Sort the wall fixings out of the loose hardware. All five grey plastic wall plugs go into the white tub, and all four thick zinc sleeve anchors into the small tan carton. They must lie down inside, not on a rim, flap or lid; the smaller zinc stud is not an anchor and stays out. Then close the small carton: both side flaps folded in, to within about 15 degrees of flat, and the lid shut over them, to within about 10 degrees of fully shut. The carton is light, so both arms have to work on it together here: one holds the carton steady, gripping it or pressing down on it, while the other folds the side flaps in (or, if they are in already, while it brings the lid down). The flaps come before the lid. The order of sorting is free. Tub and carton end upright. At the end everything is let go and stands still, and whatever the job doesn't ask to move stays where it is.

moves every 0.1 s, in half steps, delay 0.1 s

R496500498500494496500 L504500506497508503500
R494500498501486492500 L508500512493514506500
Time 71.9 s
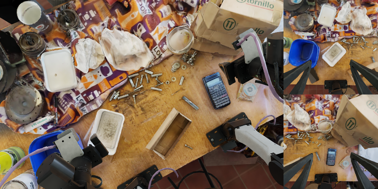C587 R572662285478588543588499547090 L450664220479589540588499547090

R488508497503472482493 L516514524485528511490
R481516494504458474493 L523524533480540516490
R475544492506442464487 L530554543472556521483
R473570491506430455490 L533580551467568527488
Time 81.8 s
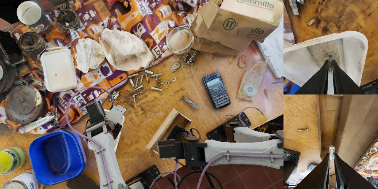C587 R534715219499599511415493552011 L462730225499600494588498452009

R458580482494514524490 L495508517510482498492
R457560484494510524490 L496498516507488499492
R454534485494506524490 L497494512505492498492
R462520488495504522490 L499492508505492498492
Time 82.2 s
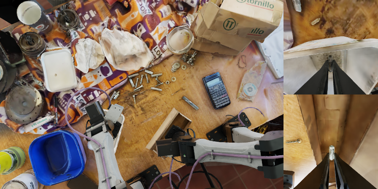C587 R534730218499599511418492557011 L462733226499600497591499458009

R468506489495504517490 L500492506503494497492
R474500489496504516490 L500492506503494497492
R480496492496502514490 L500492504
R482494490495502511490 L500492504
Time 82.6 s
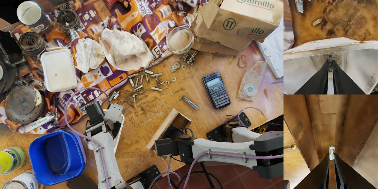C587 R532732217495599511419490558011 L462733227500600498592499460009

R486494492496502509490 L498492504
R486494492496502509490 L498492504
R488494493496502509490 L498492506
R490494494497502507490 L498494504
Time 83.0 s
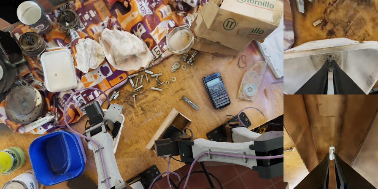C587 R531732217493599510420489558011 L462733227501600498592498461009

R493494495498502506490 L499496502
R494492498
R498494499
hold
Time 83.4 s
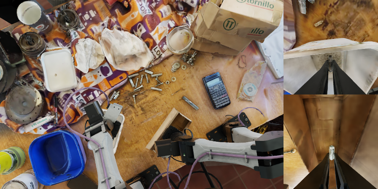C587 R530732216491599509420487559011 L462732227501600498592499461009

hold
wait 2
R502500501501500498514 L499498502502500501514
R502500501501498498507 L499496502502500501514
R502498501500498500505 L499494502502500501511
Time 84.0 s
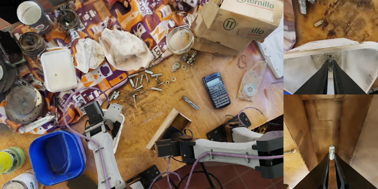C587 R529731216490599509421487559016 L462732227501600499592499461015

R500494500 L500494500
R500476500 L500480506497502501500
R500458500 L499464513
R499426502 L498436532493506501500
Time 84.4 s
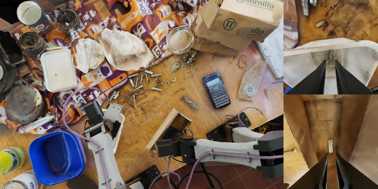C587 R530730216490599509421487559018 L461730228501600499592499461021

R495400502 L499420539488506504500
R495384511501504498500 L503428545483508504500
R504382521500510494500 L507452540475508503500
R507404540499518491500 L508494538470508500500
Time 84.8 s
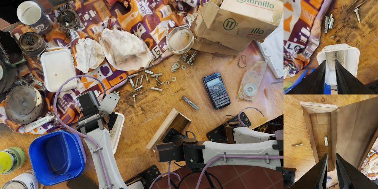C587 R526714216485599508421483560018 L459715240497600503591504458021

R508424558498526488500 L506516544468508500500
R504454578498538490500 L503540545469508502500
R493470588495544491500 L502552542471508503500
R482502612494558493500 L503572525472508506500
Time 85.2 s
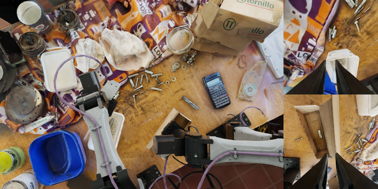C587 R525702226487599510431484571018 L460714251497600494589500453021

R468524628492566494500 L502584512472510506500
R458542643492576499506 L501584498476508505500
R446548651491580505506 L499576497483506504500
R437554656495582511505 L496558498491504505500
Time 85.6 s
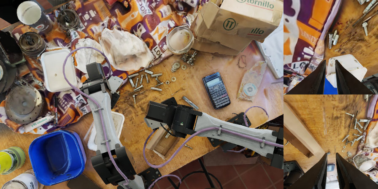C587 R522706247496600509461490592021 L460724254496599483587495451021

R434558659497584512500 L498550499494504504500
R436566649497580512500 L500544494492504503500
R439570641497576512500 L501540492490504502500
R451570616498564510500 L502536490490502502500
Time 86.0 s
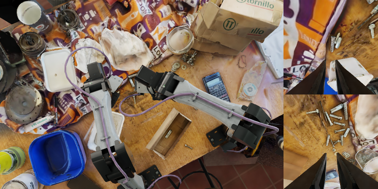C587 R514716271497600508503492600024 L459727255494599485587497450021

R459566598501554509500 L503536488488502502500
R470558566501538507500 L504534486489502500500
R477552545501526507500 L505534487489504500500
R486542529502516505500 L505528489491502501500
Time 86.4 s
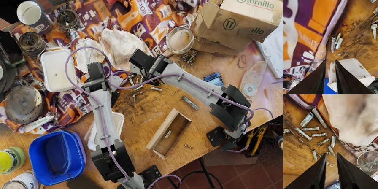C587 R510726284497600508528493596024 L459729254494598483587497450021

R488534523501510503500 L503516493495502502500
R493528517501506503500 L501506498
R496524514
R499518513
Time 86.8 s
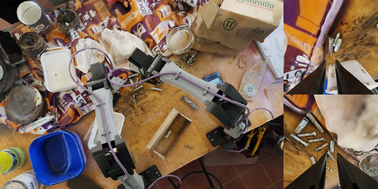C587 R508729285495599509532493594024 L460732253493598480586496449021

R502518512
R504518510
R504518510
R503518508
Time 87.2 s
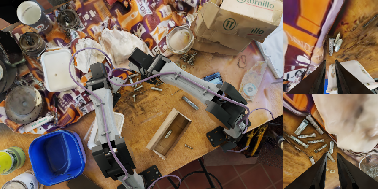C587 R508729286495599510533492594024 L460732253493598480586496449021

R502514505
R499506502
hold
hold
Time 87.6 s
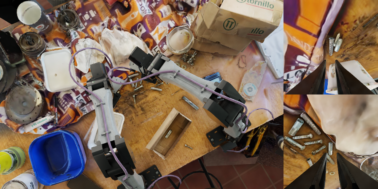C587 R508732287496599509534493594024 L460732253493598480586496449021

hold
R500506500500502500500 L498508499
R502516501 L499516497
R502524501 L500524500
R503532497 L500526504
R503530497 L499524508
R503524499 L501524507
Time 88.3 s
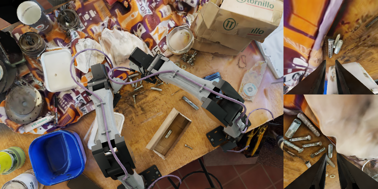C587 R508734287495599509534493594024 L460734253493598480586496449021

R503518499 L502522505
R503516499 L502520505
R503514497 L503516503
R503512497 L501512503
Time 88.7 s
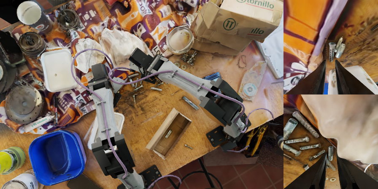C587 R508736287495599510534493594024 L460737254493598481586496449021

R505508498 L502510501
R506508496 L502508501
R506506496 L502508501
R503504497 L503508499
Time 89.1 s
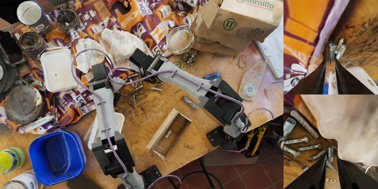C587 R508737287495599510534493594024 L460737254493598481586496449021

L502506501
L502504501
L502504501
R502502501500502500495 L502502501499500497494
R502502501500502500495 L502500501499500497494
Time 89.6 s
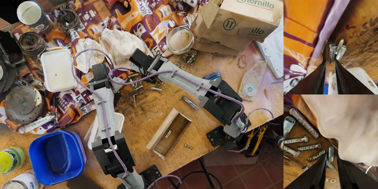C587 R508737287495599509534493594023 L460737254493598481586497449020

R502502501500502500489 L500500500499500497492
R502500501500500500491 L503500499499500497495
R502500501501500498495
hold
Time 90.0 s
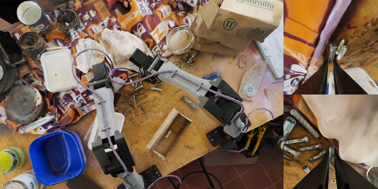C587 R508738287495599509535494593012 L460737254492598481586497449012

hold
hold
R502500501501500498488 L503500499499500497488
R502500501501500498488 L503500499499500497488
R502500501500500500490 L503500499499500497491
